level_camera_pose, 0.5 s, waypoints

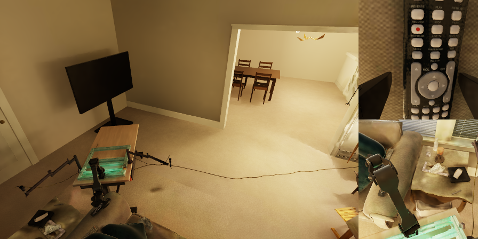R -753 1616 1086, -7 99 -11, -89 -1 45, 66. Camera 1856, 0 51 86, 100 0 0
R312904522493599489411499545066

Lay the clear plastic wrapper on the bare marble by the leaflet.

R312898523494599489411500545066
